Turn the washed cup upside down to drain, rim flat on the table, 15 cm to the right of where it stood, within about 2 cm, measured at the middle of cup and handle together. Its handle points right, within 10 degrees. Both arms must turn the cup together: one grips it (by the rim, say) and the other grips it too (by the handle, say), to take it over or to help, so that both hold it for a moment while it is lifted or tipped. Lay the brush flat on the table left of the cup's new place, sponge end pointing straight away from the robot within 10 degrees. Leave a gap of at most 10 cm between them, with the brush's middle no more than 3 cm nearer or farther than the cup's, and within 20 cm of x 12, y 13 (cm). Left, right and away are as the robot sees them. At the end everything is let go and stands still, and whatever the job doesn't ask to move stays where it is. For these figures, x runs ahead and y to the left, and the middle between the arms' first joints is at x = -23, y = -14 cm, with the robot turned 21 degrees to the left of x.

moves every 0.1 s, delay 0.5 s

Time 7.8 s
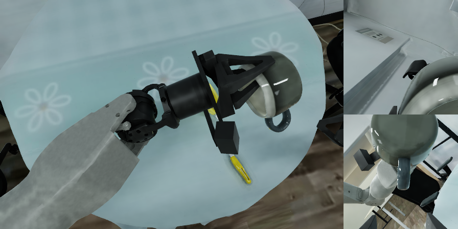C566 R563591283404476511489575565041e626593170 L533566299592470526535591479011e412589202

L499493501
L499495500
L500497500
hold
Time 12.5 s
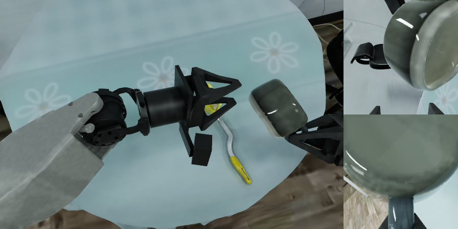C566 R552601282401513510516561578016e642582175 L525585296595517527491595469037e397578204

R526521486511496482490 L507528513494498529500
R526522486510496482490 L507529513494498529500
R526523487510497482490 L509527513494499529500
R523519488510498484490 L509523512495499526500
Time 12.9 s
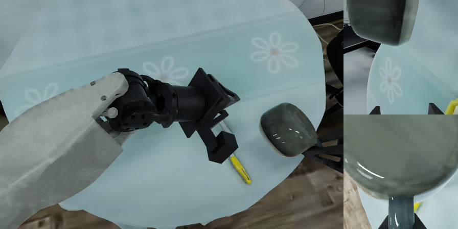C566 R564611278409540512529541586016e653571172 L526599297577559523452578460037e401576216

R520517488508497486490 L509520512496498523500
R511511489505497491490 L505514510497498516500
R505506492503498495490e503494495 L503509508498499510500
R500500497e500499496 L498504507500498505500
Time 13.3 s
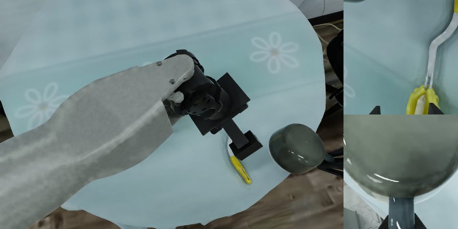C566 R574620274422560516534521592016e661561170 L528611299548586518427551454037e412577229

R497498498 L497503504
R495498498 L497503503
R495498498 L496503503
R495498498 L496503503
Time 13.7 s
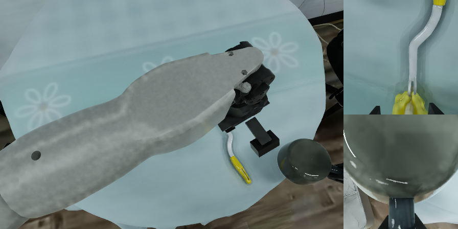C566 R584629271436574521534502594016e666553167 L531620300517598511415520452037e427577242

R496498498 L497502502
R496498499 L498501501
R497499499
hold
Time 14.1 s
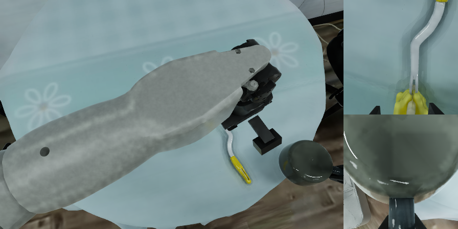C566 R585629270438575522534500594016e666552167 L532621301515598511414518452037e429577244

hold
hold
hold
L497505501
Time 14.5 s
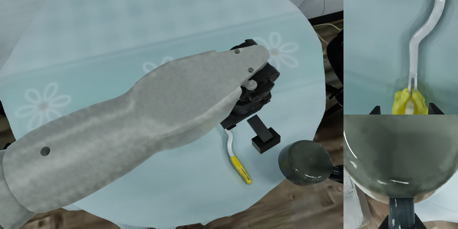C566 R585629270437575522533500594016e666552167 L531621302514598511415518451037e429577244

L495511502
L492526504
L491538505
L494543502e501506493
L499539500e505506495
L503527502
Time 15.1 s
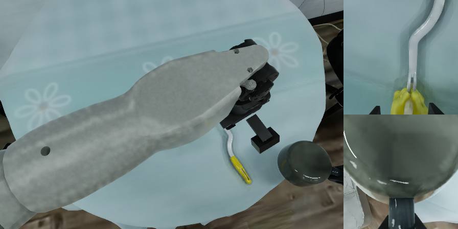C566 R584629270437574522533500594016e666553166 L531622302513598512415518451037e429577244

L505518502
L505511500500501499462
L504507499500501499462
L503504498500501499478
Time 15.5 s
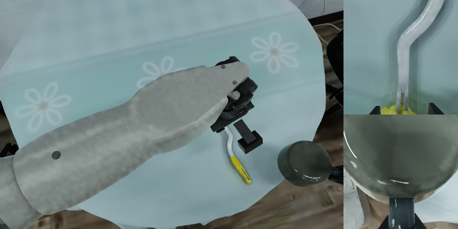C566 R584629270437574522533500594016e666553166 L528634305513598512415517450037e429578242

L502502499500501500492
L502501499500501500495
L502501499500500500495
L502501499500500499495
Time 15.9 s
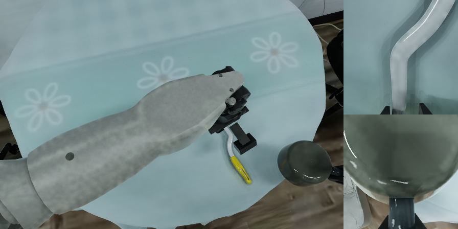C566 R584629270437574522533500594016e666553167 L528642306513598512415517450015e431580241

L502501499
L501501498
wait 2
L500497499
L500493500
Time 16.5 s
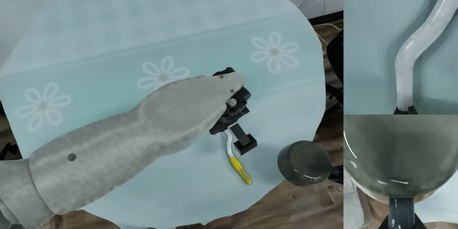C566 R584629270437574522533500594016e666553167 L529643306513598512415517450005e431580241

L497487500500503500495
L495481500500506500495
R495500502 L488483500500512501495
R490500503 L483486502501516501495
R478499509 L478491502501520500495
R467498513 L476497500500524500495
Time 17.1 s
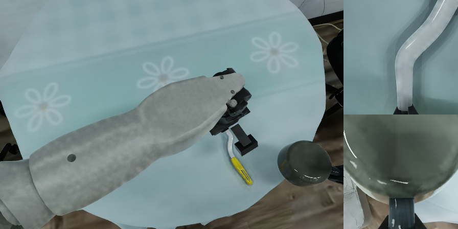C566 R584629270437574522533500594016e666553167 L529642305514598512415518451005e430580241

R455495519 L473499500500524501495
R449493522 L474497501501524501495
R453493523 L477496502502521500495
R457493521 L479496502501519500495
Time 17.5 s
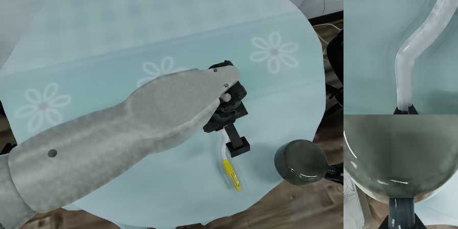C566 R581629271437575522534501594016e664556168 L526637304516598508407517469005e425576242

R471495515 L485497502501513500495
R483498511 L490497503501508501495
R495501505 L495497503501503501495
R501502503 L498497502e496492505
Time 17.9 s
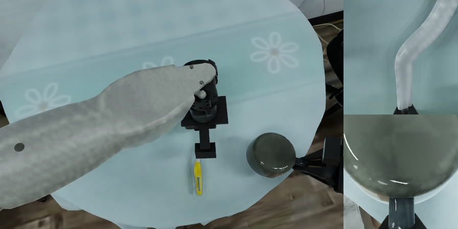C566 R565629276437575521533501594016e656568173 L517638302518598502402518503005e417571243

R503502501 L500497502e497493505
R503502501 L499495505
R503502501 L499495505
R503502501 L499496504
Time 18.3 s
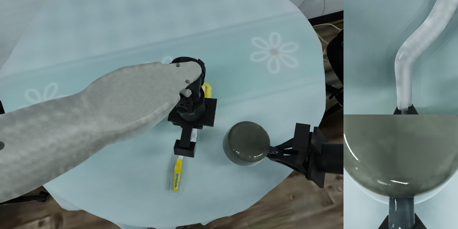C566 R553627280436573522533500594016e649576179 L512638302517598499403517520005e413567243

R502501501 L499498502
hold
hold
hold
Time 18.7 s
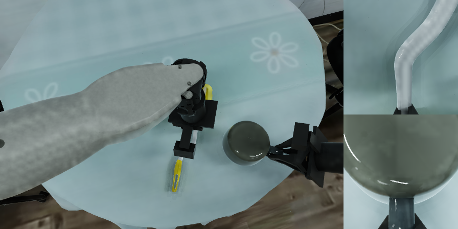C566 R553628281436574522533500594016e649576179 L512638301517599499404517521005e413566244

hold
R500504501 L500502500
R499508501 L500503500
R495517501 L500508500
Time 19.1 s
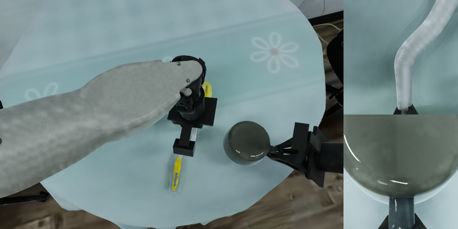C566 R553628281437574522534500594016e649576179 L512637302517599500404517521005e412566244

R492523500 L501512499e500494505
R491526499 L500514500e500493507
R492524500 L499512502
R495517502 L500504507
R497512502 L500505502
R497507501 L501504500e499493506
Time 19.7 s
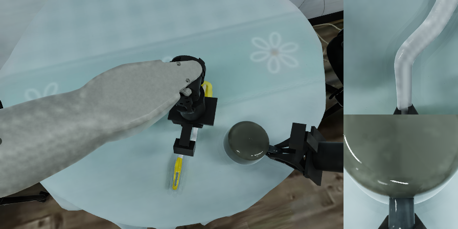C566 R554632282438575523534500594016e647577180 L512639302518598500404518521005e412565245

R497505500 L501503500e499490508
R497502499
R497501498
R498501498
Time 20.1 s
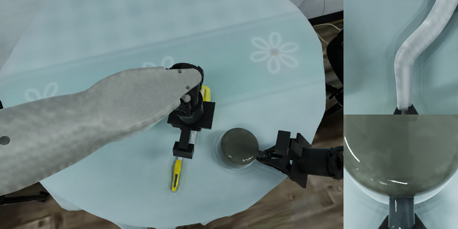C566 R552641281437575522534501594016e644581180 L512642302518598500404517520005e413564246

R498501498
R498501498
R498501499
R498501499
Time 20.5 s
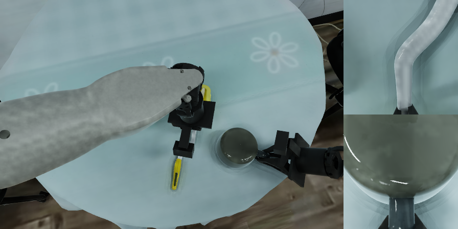C566 R552642282437575522534500594016e643581180 L512643303517598500404517521005e412562248

hold
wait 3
R500500499500500500523 L500500499500500500533
R500500500500500500523 L500500499500500500533
R501500500500500500520 L500500499500500499524
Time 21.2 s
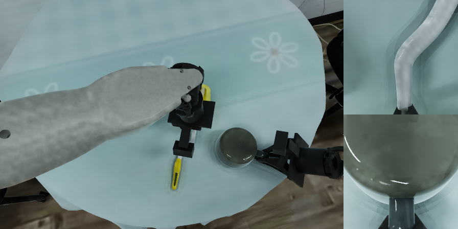C566 R552642282437574523534500594016e643581180 L512643303517598500404517521005e413562248

R501501500 L500500500500500500506
hold
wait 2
R503498499 L499496501
R505495498 L498493501
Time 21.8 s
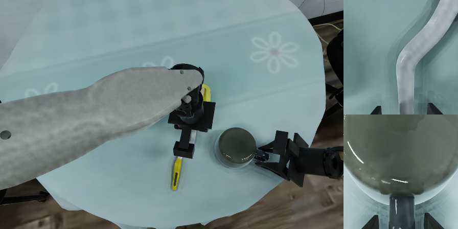C566 R551642282437574523533500594037e643581180 L512643302518598500404517521036e413562248

R511488496 L497485501
R517482494 L495477501
R526477492 L489469503501499499500e484478505
R529475489 L484466504501498500500e480475503
R533473486 L474465506501495501500
R536472484 L469467506501493500500
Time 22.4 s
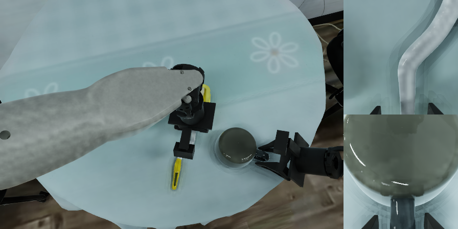C566 R551640282436573523533500594038e644580179 L512642301517598499404517521036e412561248

R534475483 L467473502500492500500
R530478484 L466477502500492501500
R520487486 L476484501501495500500
R513493489 L485489501501497500500
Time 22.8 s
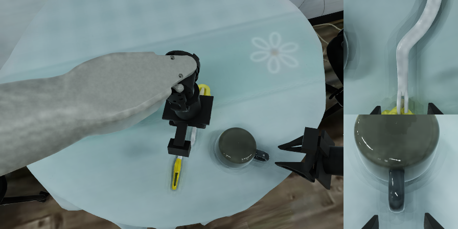C566 R561630280436573524534499594038e652572176 L508631301518598499403518519036e406555249

R506498493 L493495500
R501500495 L499497500
R499500499
hold
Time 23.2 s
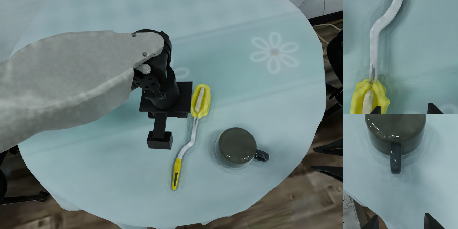C566 R573619276437574524534499594038e662559171 L497621302518598501402518509036e397548245

hold
hold
hold
hold
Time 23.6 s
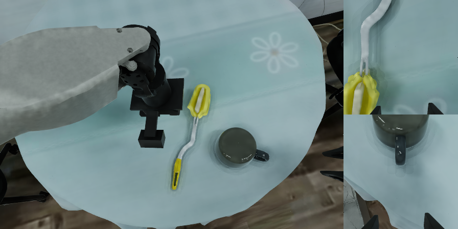C566 R575618274437574523534500594038e665555170 L494619302518598502402517507036e394547243

hold
hold
hold
hold
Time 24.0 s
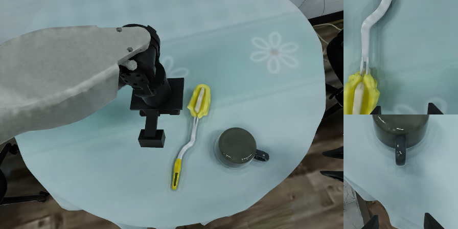C566 R575618274437574523534500594038e665555170 L494619303518598502402517507036e394547243

hold
hold
hold
hold
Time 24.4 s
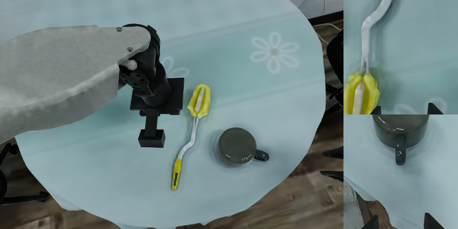C566 R575618274437574523534500594038e665555170 L494619303518598502402517507036e394547243

done
